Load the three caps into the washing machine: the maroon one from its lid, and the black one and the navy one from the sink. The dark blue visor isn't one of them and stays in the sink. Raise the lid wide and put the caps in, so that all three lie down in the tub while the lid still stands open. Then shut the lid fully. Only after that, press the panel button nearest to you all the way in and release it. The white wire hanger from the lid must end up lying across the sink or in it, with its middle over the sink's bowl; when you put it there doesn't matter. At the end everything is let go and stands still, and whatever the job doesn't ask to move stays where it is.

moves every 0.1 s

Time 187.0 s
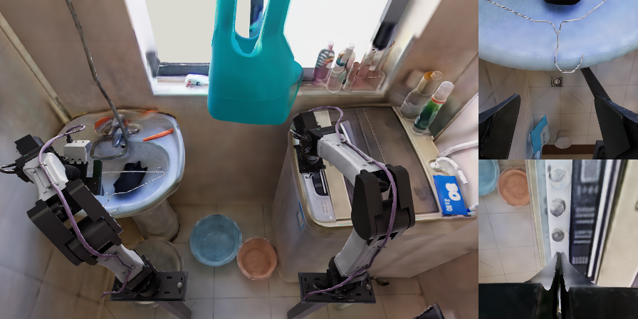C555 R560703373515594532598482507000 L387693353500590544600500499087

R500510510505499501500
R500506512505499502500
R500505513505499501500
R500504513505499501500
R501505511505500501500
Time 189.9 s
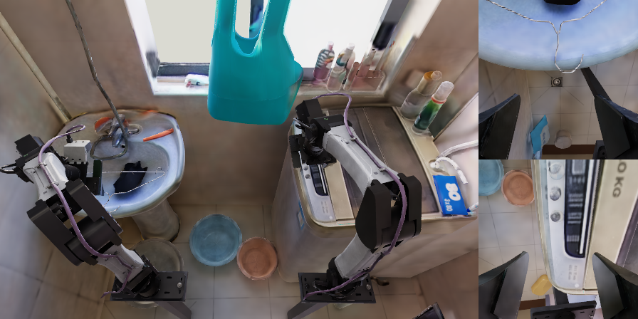C555 R559686371513593535598483508079 L387693353500590544600500499087

R502467486502501501515
R502481491
R501485496
R500484500504501501500
R500484502505501501500
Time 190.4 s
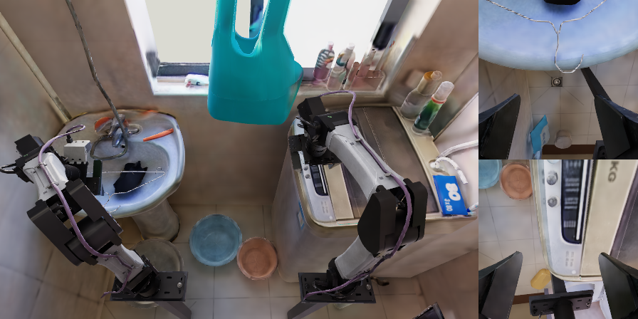C555 R560683368514593533598482508087 L387693353500590544600500499087

R499484503505501501500
R499487503505501501500
R500491502503501500500
R500497500
hold
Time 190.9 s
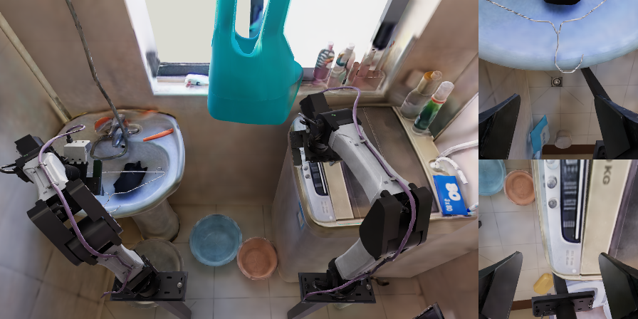C555 R559679368513592536598483507087 L387693353500590544600500499087

hold
hold
hold
hold
R500514506500500500460
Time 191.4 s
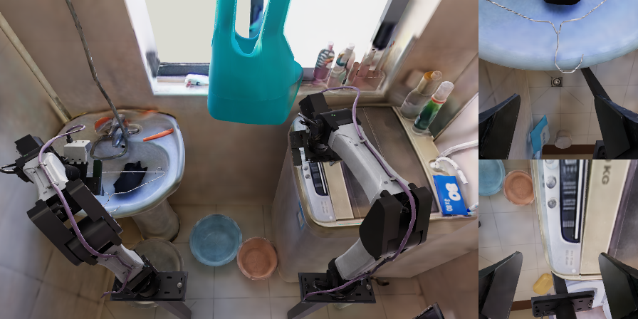C555 R559679368514592537598483506079 L387693353500590544600500499087

R500527511500500500460
R501540514499500500460
R501548519499500500460
R500551523500499500460
R500550524501499501479
